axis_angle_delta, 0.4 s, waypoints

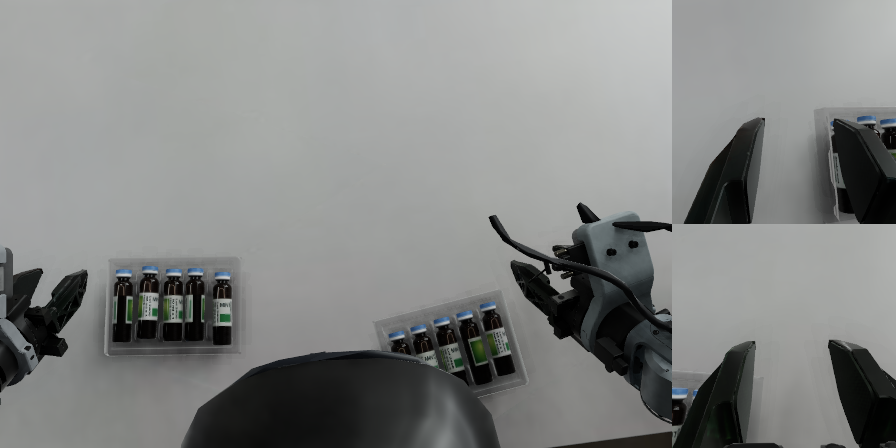R 187 -182 53, 61 33 -72, 23 -94 -23, 40. L 208 255 58, 64 -25 -73, -15 -97 20, 39. Camera 118 11 723, 18 -1 -98, -8 -100 0

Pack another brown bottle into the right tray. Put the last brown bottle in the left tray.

right position: 1.2 -0.8 0.2; rotation: -0.52 -0.84 -0.14 1.0; gripper: 4.0
left position: 0.5 0.9 0.0; rotation: 0.75 -0.54 0.38 0.9; gripper: 4.0
